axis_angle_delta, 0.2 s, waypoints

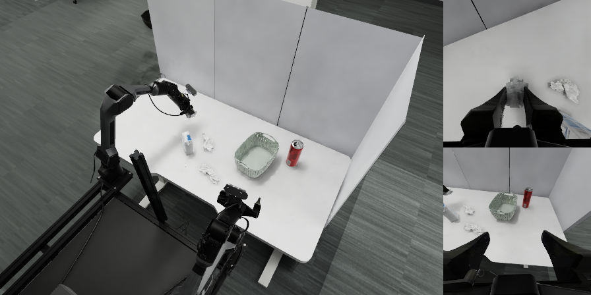R 119 -295 241, 88 7 -47, 12 -99 7, 100. L 458 213 108, 39 -17 -91, -40 -92 1, 28. Camera -326 -486 1149, 51 33 -79, 54 -84 0

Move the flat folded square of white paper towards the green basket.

left position: 0.3 -4.3 -0.6; rotation: 0.09 0.29 -0.95 2.2; gripper: 0.0
